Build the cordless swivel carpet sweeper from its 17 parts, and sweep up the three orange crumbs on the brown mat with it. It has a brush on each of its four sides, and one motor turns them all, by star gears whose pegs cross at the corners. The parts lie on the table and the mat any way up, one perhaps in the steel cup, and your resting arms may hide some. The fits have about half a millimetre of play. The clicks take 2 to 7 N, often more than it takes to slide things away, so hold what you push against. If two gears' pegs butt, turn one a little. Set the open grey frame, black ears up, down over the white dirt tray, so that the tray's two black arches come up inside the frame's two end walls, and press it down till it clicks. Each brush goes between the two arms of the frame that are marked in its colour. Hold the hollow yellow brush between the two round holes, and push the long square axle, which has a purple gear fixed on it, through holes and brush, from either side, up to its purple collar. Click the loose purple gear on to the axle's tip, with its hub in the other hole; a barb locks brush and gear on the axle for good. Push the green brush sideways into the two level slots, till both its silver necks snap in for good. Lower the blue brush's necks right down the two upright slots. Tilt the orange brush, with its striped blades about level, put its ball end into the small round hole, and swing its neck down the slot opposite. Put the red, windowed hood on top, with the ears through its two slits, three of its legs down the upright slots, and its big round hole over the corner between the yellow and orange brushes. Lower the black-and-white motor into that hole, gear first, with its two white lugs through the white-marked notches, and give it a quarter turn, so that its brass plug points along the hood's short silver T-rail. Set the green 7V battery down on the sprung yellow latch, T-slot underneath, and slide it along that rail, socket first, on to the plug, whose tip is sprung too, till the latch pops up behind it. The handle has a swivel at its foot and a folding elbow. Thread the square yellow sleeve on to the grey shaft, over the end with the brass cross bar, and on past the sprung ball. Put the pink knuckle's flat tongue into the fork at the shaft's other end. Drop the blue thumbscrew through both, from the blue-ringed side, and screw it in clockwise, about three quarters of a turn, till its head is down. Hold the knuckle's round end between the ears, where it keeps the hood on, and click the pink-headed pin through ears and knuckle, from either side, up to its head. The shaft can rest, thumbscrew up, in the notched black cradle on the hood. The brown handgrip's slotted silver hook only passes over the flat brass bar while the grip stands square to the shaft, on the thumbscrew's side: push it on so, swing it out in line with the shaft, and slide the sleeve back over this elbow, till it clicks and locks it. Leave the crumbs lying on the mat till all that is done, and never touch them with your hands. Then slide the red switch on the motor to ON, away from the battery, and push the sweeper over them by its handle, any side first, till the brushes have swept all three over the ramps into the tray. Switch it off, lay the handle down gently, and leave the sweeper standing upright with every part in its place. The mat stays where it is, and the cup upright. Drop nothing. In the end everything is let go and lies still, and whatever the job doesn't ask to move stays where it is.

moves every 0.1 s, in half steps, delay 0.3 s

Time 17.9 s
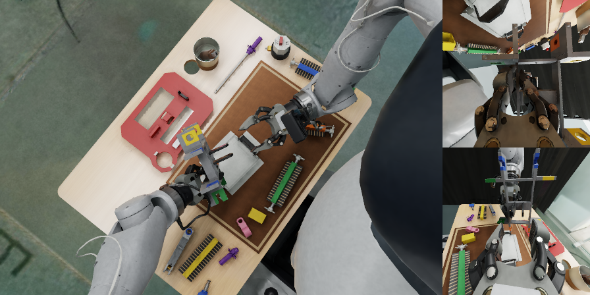C580 R516723293414503449450475583054e580647348 L499741276560561552456471585005e459641195

L518492509502496490496
L516494507501496492496
L511496507
L507496505
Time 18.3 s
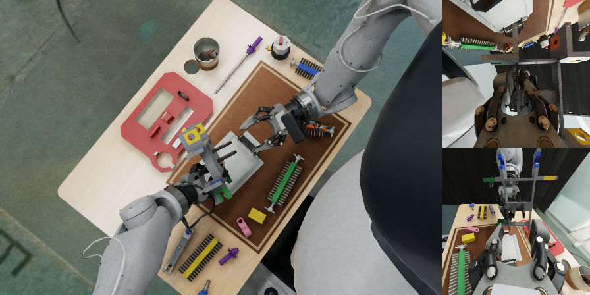C580 R516723293414503449450475583054e582647349 L503740277562557554451474583005e460643195

L505496503
L505496503
L505496503
L503496503
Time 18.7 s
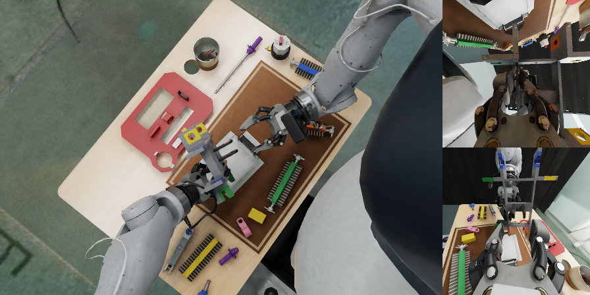C580 R516723293414503449450475583054e581647348 L504740277563555555450475583005e460644195

L503496503
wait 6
R484498493
R469496487
R474492487
R477494490
R477496490
R476496489
